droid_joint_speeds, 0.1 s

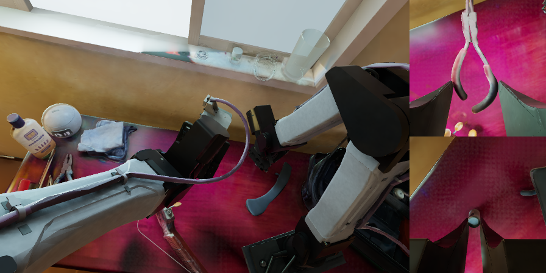R joints -2 113 34 0 29 65, 258 -342 29, 16 -48 -86, -94 -33 1, 13. L joints -60 111 65 2 -12 -11, 263 -117 166, 53 -50 -69, -69 -73 -1, 57. Camera 57 5 686, 43 -26 -87, -28 -95 15

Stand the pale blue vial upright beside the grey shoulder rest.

[0.00, 0.01, 0.00, 0.01, 0.00, 0.00, 1.00, 0.00, 0.00, 0.00, 0.00, 0.00, 0.00, 0.48]
